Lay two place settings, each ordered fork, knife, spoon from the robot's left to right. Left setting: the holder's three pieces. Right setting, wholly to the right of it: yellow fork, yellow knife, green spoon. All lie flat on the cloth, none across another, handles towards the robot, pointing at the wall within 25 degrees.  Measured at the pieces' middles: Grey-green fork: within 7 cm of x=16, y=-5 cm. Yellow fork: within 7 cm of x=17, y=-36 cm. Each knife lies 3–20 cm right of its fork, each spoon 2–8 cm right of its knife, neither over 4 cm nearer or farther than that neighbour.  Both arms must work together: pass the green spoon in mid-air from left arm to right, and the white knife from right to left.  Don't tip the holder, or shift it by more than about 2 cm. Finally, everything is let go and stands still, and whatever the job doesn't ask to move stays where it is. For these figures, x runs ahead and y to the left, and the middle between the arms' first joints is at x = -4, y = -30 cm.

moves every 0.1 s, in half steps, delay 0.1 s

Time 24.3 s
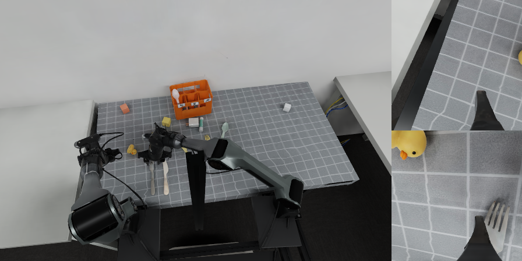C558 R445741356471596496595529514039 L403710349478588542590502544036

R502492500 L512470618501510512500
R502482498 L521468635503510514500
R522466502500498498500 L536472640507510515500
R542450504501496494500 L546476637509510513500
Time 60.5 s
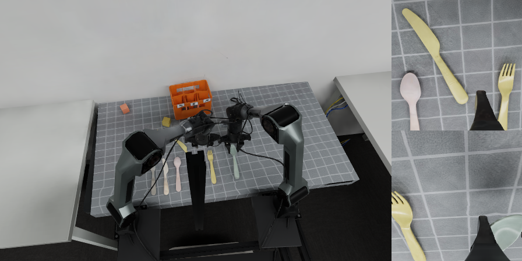C558 R538739369503596473599500512032 L500723367499599510599499516036

R499524508 L428532499479432494500
R499516508 L436530500481438494500
R499508506 L454524497486452495500
R499504506 L468518497490466495500
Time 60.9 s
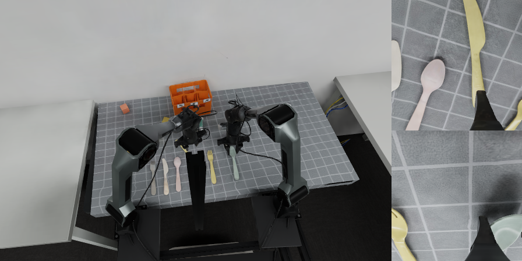C558 R538742370504596473599500512032 L488727368500600501587500549036

R499500506 L482512494494482497500
R500500504 L493510493496490498500
R500500504 L495508493496496500500
R499500506 L497508494
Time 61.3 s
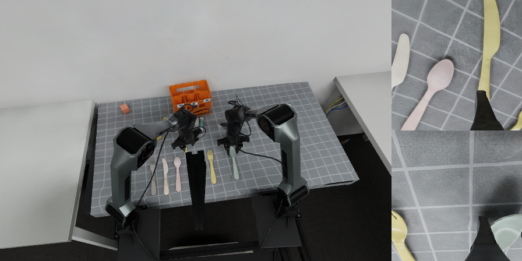C558 R537742370504596473599500513032 L487728368500600501584499555036

R499500506 L497508494
R500500504 L497508494
R500500504 L497506494
L497506494
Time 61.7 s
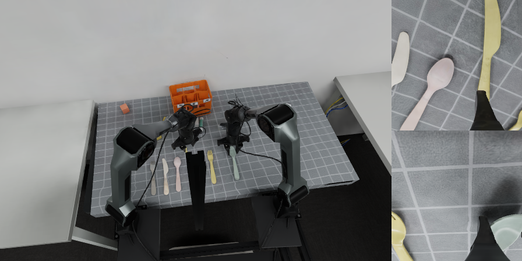C558 R538742370504596474599499513032 L487728368501600500583499555036

L498504498
L498504498
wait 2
R500500500500500500517 L500510500
R500500500500500500517 L500518500
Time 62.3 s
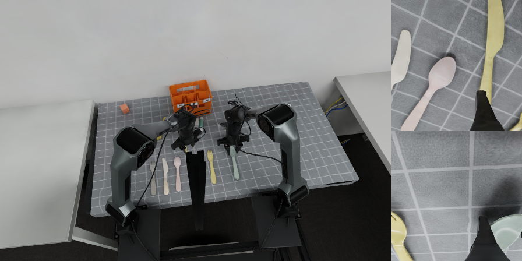C558 R538742370504596474599499513034 L487728367501600499583500556036

R500500500502500500514 L500540502
L500560502
R500490500 L500572502
R500480498 L502576502
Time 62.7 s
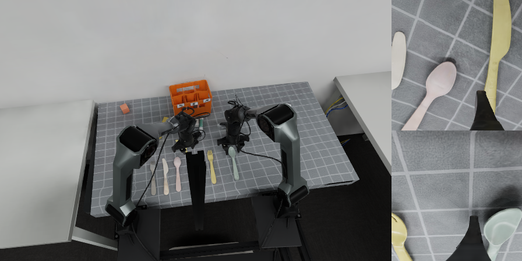C558 R537742371504597475599499514048 L487736367500600499583500556036

R519458496506502501500 L502562502
R535438495512504501500 L502546502
R573428493526508501500 L502528502
R605428495538514500500 L502518502
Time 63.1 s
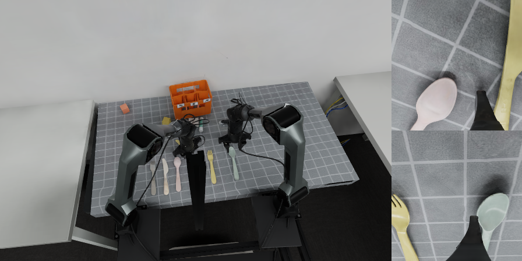C558 R541734370503598482599500514048 L487745367501600499583500556036

R629430497550518499494 L500510502
R639432502558520500494 L500508502
R644430505562518502495 L500508502
R644430505562518502500 L500508502
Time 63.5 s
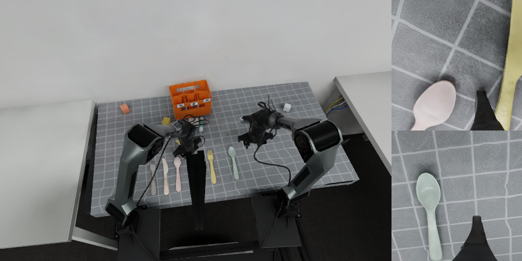C558 R564721369502599512600498503042 L487745367501600499583500556036

R635434502558516500500 L500508500
R623440500552512499500 L500508502
R590454501540508500500 L500508502500500500464
R560468500528506501500 L500506500500500500464
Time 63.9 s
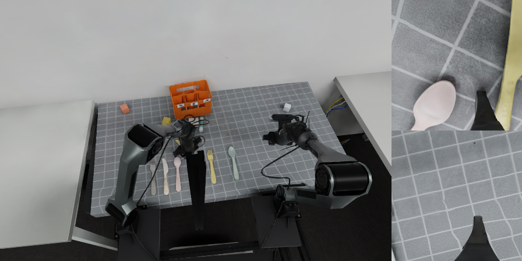C558 R585711369504591541600498495041 L487745367501600500583499556020

R528484501516504502500 L498506498498500500480
R512494499508502501500 L498506496498500502487
R504498498 L498506496498500502487
L498506496498500502487
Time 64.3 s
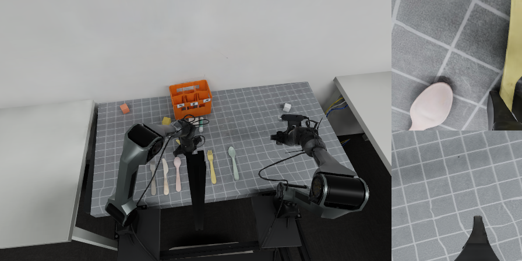C558 R588709370504589546600498494041 L487745368502600500583499556013

L498506498
L498506498
L498504498
L498504498
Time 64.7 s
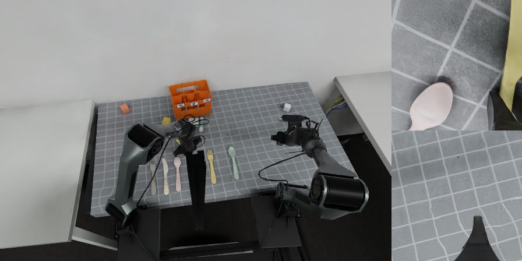C558 R588709369504588547600499493041 L487745368502600500583499556013

L498504496
L498504496
L498504498
L498504498
L498506496
L498492496
L498480496
L511454491498504500490
L525430486500508500490
L567426471500522500490
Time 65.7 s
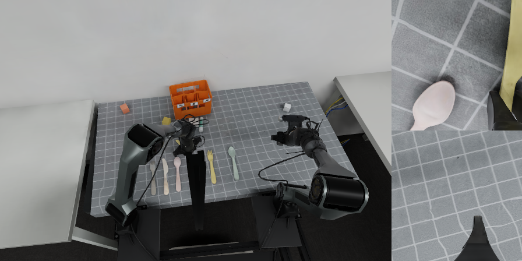C558 R588709369504588547600499493041 L487744366500600497583502555013

L608428463504534496490
L642446450505546494490
L655460441504552496490
L649476439502550498490
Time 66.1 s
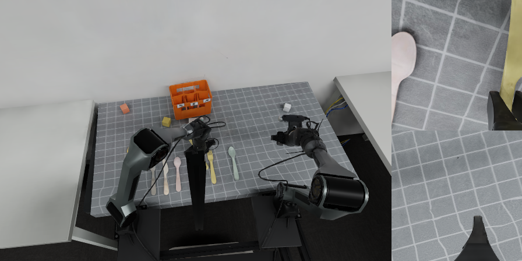C558 R588709369504588547600499493041 L507737359501600499594500535013

L639486442502548498490
L599500460502534498490
L567510475502524498490
L533512489502512498490
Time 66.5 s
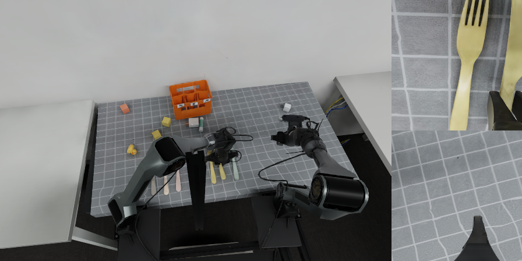C558 R588709369504588547600499493041 L525742351500600498599500514013

L518508498502506498490
L516496504505502494490
L516488504505502494490
L516488504505502494490
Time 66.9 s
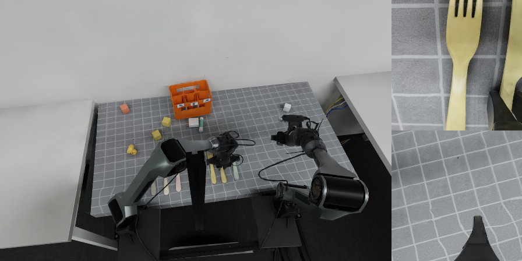C558 R588709369504588547600499493041 L525745350499600497599501513013

L512486501
L512486501
L512486501
L510486501
L510486501
L508488501
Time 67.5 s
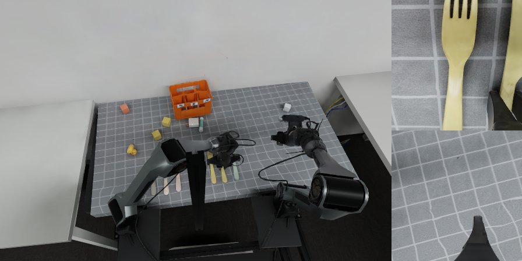C558 R588709369504588547600499493041 L526745350500600498599501513013

L506488501
L506488503
L504490504
L502490504
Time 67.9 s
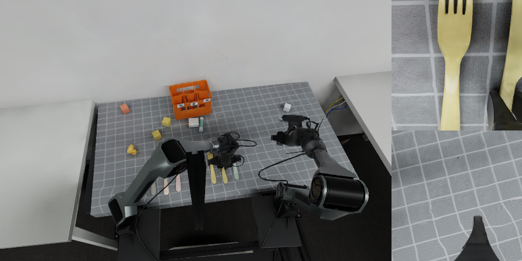C558 R588709369504588547600499493041 L527745350500600498599500512013

L502492504
L500494502
hold
hold
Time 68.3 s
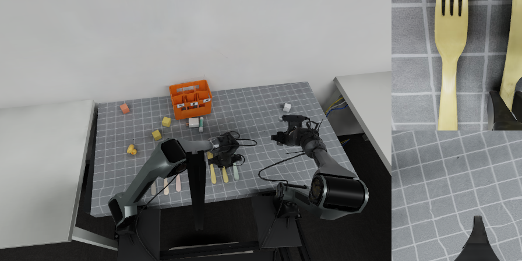C558 R588709369504588547600499493041 L527744350501600498599499512013

hold
hold
hold
L498502502500500500518
L498502502500500500518
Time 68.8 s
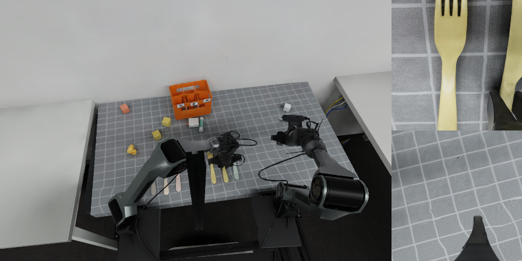C558 R588709369504588547600499493041 L527744350501600498599499512017

L498500500500500502513
hold
hold
hold
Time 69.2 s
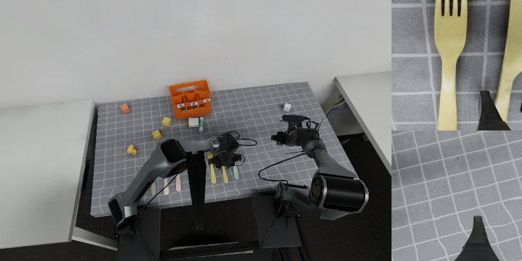C558 R588709369504588547600499493041 L527744350501600498599499512030

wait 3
R486498497498498500500 L500492500
R473496493498496500500 L500486500
R436490479494488499500 L484464496502502500500
R407486468488482499500 L473444493
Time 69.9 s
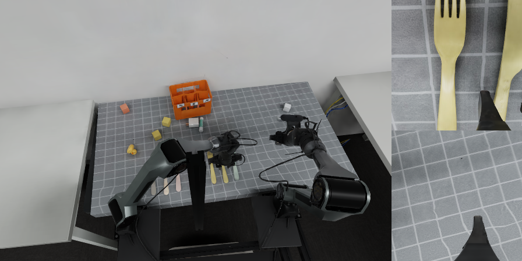C558 R584708369502588547600499496041 L527741351501600499599499512030

R380480456484478498500 L439430484510504501505
R368474454484478498500 L412428477514506503505
R362468454486478499500 L388432473518506504500
R360468454486478497500 L382432472520506502500
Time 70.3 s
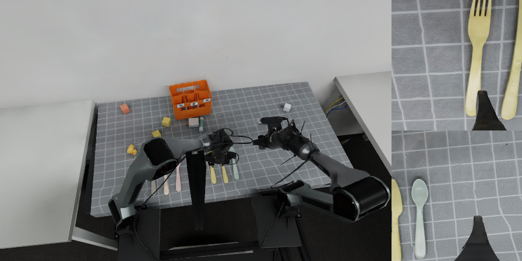C558 R561705361495592540599500512041 L515728347500600505600500508034

R372474455486478497500 L376432471522506502500
R382478458486480495500 L374432471522508502500
R415484469490486495500 L374432471522508500505
R442488480492492495500 L376432471522508500505
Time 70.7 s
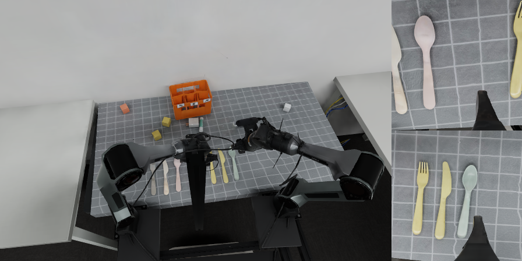C558 R540701355491594533596501526041 L494715342500598518600500502037

R471494487494496495500 L384438474520506502500
R489500493 L392444475518506504500
R498500496 L416462479514504505500
L437478484507504507500
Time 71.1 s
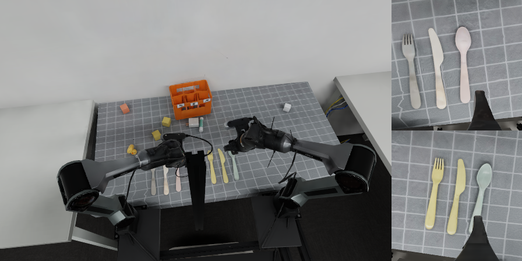C558 R537700354491595531596500528041 L478703339503595530600497499039

L465494490503502506500
L481504494
L488508495
L490508495
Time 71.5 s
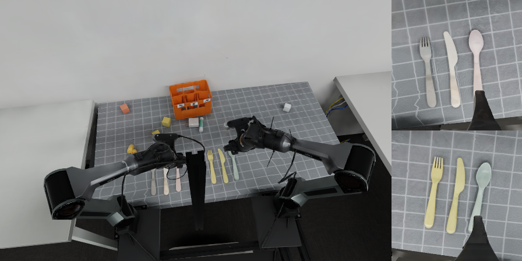C558 R537700354492595530596499528041 L474701338501595532600499499039

L492508495
L494508497
L496506498
L498504498
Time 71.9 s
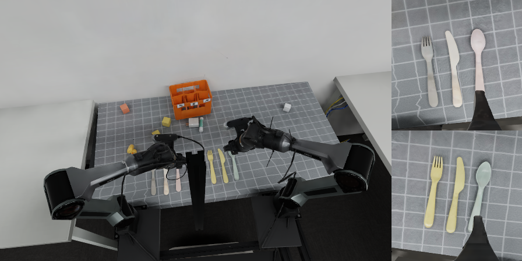C558 R537700354492595530596499528041 L474702338501595531600500499039

hold
hold
hold
hold
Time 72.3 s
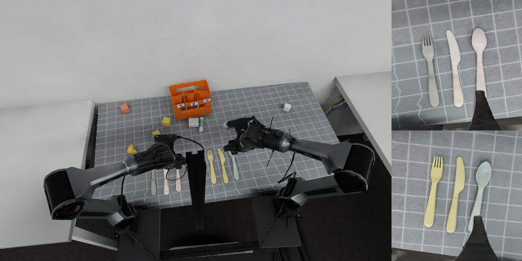C558 R537700354492595530596499528041 L473702338500595531600500498039

hold
hold
hold
hold
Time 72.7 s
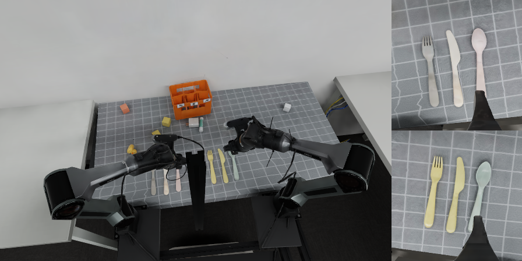C558 R537700354492595530596499528041 L473702337500595531600500498039

hold
hold
hold
hold
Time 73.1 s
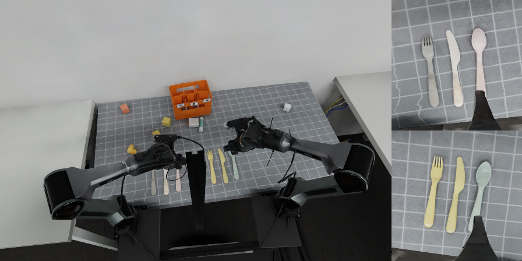C558 R537700354492595530596499528041 L473702337500595531600500498039

hold
hold
hold
hold
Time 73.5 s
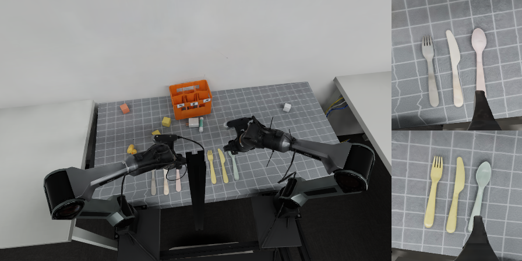C558 R537700354492595530596499528041 L473702337500595531600500498039

done
